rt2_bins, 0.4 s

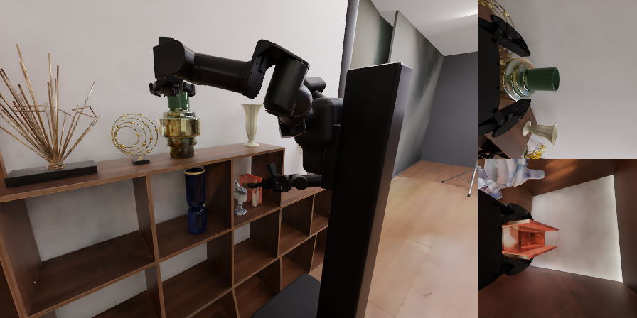R 429 23 137, 96 15 -25, 15 -99 -1, 67. L 330 542 677, 89 -43 -17, -44 -90 0, 105. Camera -498 862 614, 76 -60 -24, -62 -79 0

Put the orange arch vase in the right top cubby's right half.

0 128 128 129 128 128 128 191 128 128 128 128 128 128 1
